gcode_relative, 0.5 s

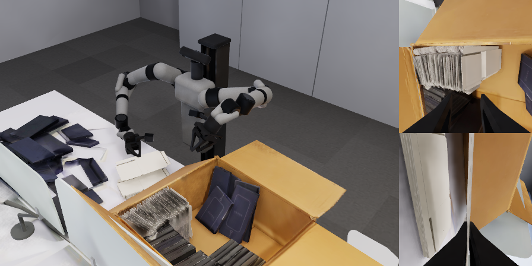R 442 19 94, 33 92 -21, 7 20 98, 2. L 495 442 379, 49 -29 -82, -84 9 -53, 30. Base. Camera 1350 1276 1263, -60 -57 -56, -69 72 0

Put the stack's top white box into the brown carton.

T1 G91 G1 X27.7 Y-3.2 Z41.4 A0.8 B2.7 C-3.1 S0.0
T2 G91 G1 X10.5 Y-48.8 Z-2.6 A-3.4 B-6.2 C-2.6 S44.6
